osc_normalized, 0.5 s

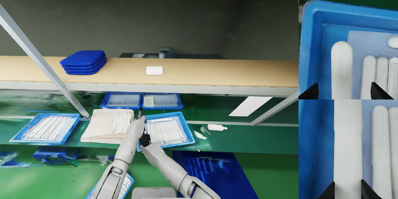R 544 103 88, 66 8 -74, 20 -98 7, 26. L 665 130 161, 44 -1 -90, 19 -98 11, 55. Base. Camera 156 61 981, 71 -1 -70, 0 -100 0

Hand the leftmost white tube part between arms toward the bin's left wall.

[0.010, 0.023, 0.084, -0.012, -0.129, 0.012, 0.58, 0.034, 0.000, -0.067, 0.003, -0.006, 0.000, -0.25, 0.000, 0.000, 0.000]
